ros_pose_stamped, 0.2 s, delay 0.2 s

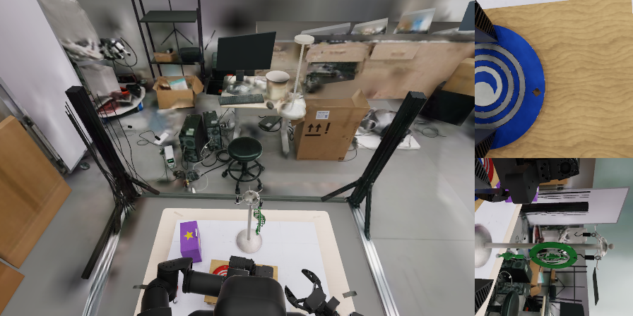R 292 -184 215, 77 64 0, 64 -77 0, 94. L 307 12 65, 2 -2 -100, -99 13 -2, 94. Camera -75 20 1256, 71 2 -71, 2 -100 -1
right_pose: {position: {x: 0.2921, y: -0.1838, z: 0.2154}, orientation: {x: -0.664, y: -0.242, z: -0.666, w: 0.239}}
right_gripper: {position: 0.0943}
left_pose: {position: {x: 0.3069, y: 0.0119, z: 0.0646}, orientation: {x: -0.658, y: 0.753, z: -0.012, w: 0.001}}
left_gripper: {position: 0.0944}

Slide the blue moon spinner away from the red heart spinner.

right_pose: {position: {x: 0.2922, y: -0.1837, z: 0.2155}, orientation: {x: -0.664, y: -0.242, z: -0.665, w: 0.239}}
right_gripper: {position: 0.0944}
left_pose: {position: {x: 0.3083, y: 0.0324, z: 0.0743}, orientation: {x: -0.661, y: 0.751, z: -0.004, w: -0.002}}
